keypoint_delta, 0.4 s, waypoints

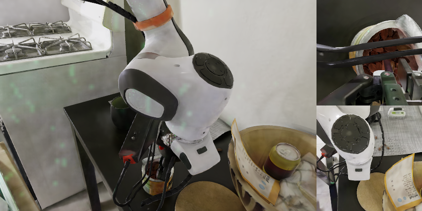R 31 435 376, -16 95 28, 26 -23 94, 14. Camera 500, 3 53 85, 100 -5 0

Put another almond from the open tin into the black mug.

R504509503499499501499499501
